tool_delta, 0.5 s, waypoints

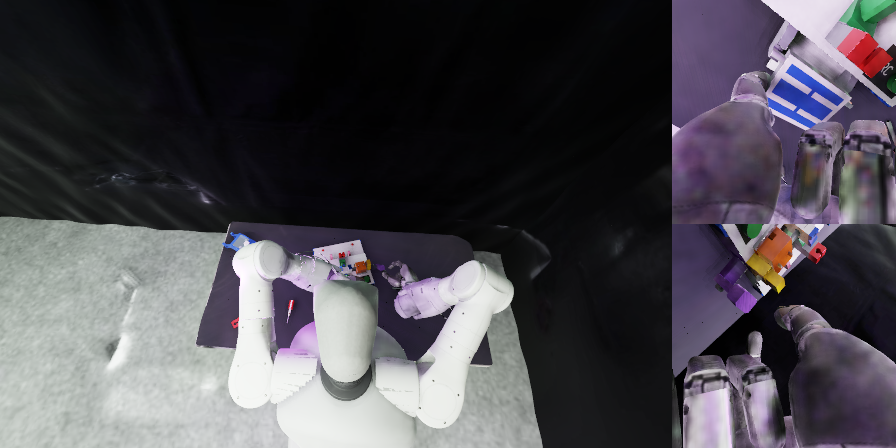R 239 1178 524, -60 64 48, -75 -24 -61, 25, tips -39 -78 198, -35 -109 196, -18 -75 99, 1 -78 91, 19 -87 80. L 96 1244 433, -5 97 24, 100 3 7, 71, tips -53 58 200, -54 143 200, -17 75 101, 3 76 93, 21 82 84. Camera 1324, 2 85 53, 100 -2 0

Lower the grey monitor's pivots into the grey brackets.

R495492495498511457502t500499500i500500500 L500500500500500500492t500500500
